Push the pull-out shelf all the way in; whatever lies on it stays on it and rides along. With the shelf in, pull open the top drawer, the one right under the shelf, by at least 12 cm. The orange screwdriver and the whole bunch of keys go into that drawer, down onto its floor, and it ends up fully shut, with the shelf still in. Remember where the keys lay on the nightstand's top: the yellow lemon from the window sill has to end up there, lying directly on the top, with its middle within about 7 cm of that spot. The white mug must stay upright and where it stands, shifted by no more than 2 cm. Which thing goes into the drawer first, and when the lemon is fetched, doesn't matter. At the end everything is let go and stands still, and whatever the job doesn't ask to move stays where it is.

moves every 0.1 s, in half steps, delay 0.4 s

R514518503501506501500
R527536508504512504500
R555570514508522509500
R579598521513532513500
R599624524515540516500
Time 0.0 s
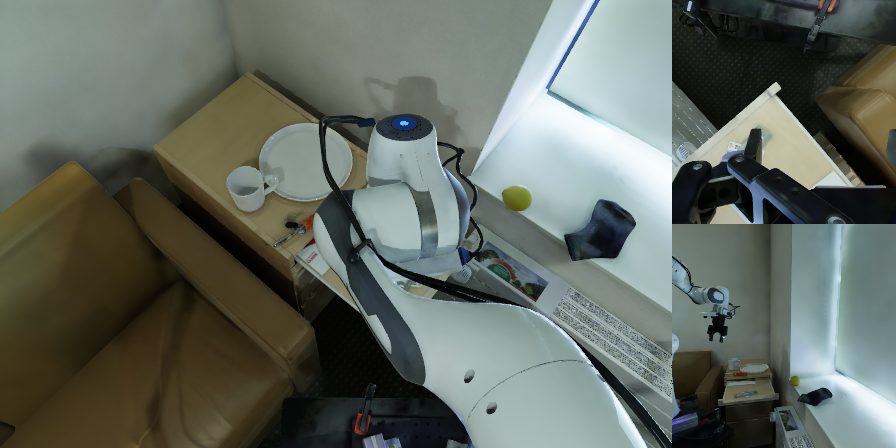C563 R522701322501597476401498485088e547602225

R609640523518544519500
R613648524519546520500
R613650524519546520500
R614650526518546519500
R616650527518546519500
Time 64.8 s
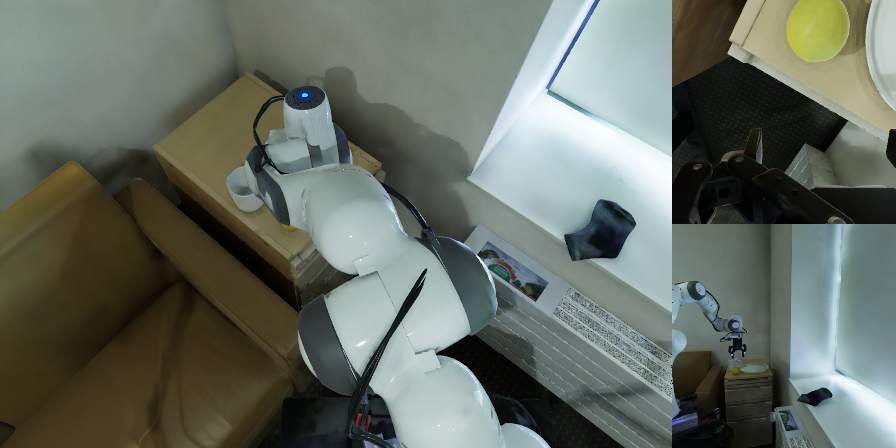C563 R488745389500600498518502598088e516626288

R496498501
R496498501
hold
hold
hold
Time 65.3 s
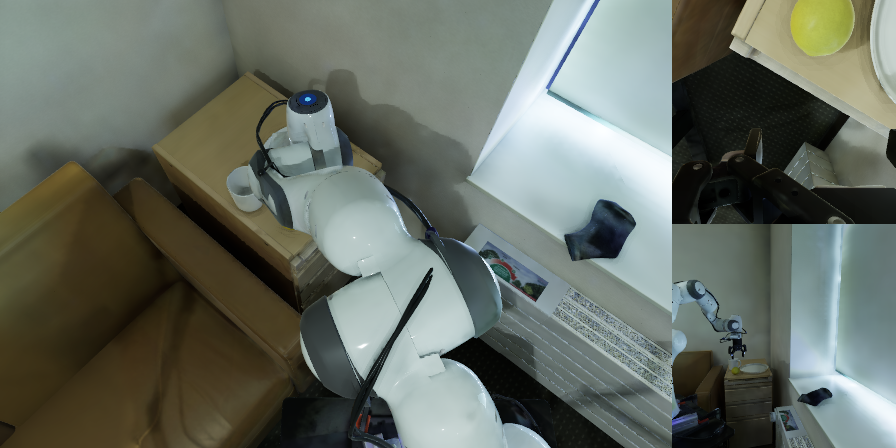C563 R489746388500600499518501598088e517625287

hold
hold
hold
hold
hold
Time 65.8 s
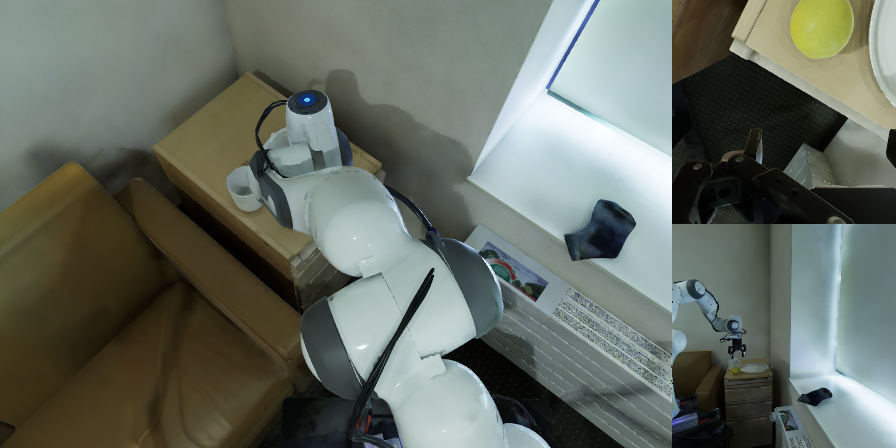C563 R488746388500600500517500598088e517625287

hold
hold
hold
hold
hold
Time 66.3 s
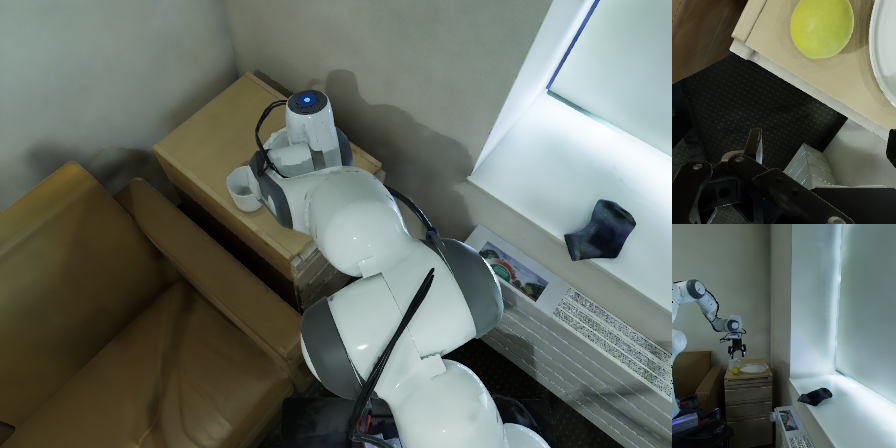C563 R488746388500600500517500598088e517625287

hold
hold
hold
hold
hold
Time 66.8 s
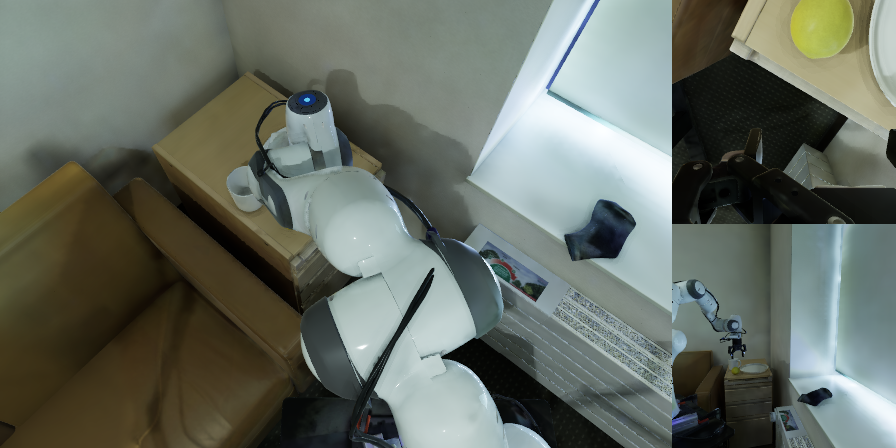C563 R488746388500600500517500598088e517625287

done
